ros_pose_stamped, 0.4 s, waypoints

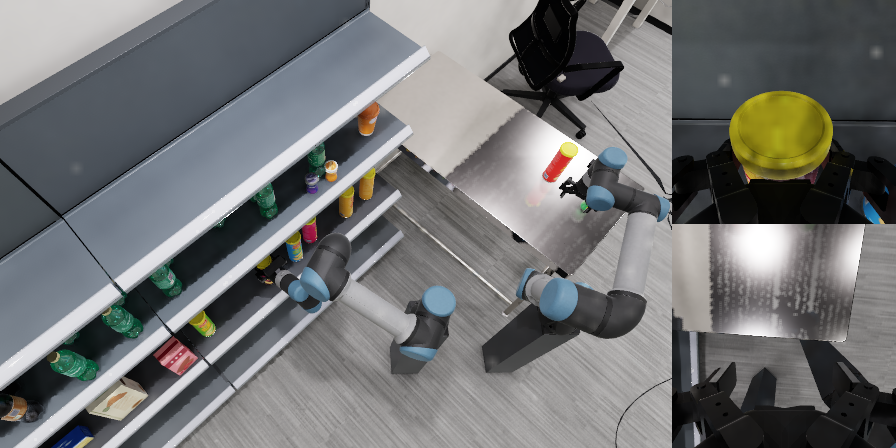R 326 -254 573, 1 -1 -100, -67 -74 0, 85. L 270 915 180, 63 59 -50, 69 -73 0, 64. Camera -520 608 2080, 46 0 -89, -1 -100 0
right_pose: {position: {x: 0.3256, y: -0.2541, z: 0.5729}, orientation: {x: 0.933, y: -0.359, z: 0.007, w: 0.005}}
right_gripper: {position: 0.0850}
left_pose: {position: {x: 0.2703, y: 0.9149, z: 0.1799}, orientation: {x: -0.805, y: -0.320, z: -0.464, w: 0.183}}
left_gripper: {position: 0.0639}

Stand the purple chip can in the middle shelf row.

right_pose: {position: {x: 0.3256, y: -0.2541, z: 0.5728}, orientation: {x: 0.933, y: -0.359, z: 0.007, w: 0.005}}
left_pose: {position: {x: 0.2704, y: 0.9145, z: 0.1786}, orientation: {x: -0.806, y: -0.320, z: -0.464, w: 0.183}}
left_gripper: {position: 0.0847}
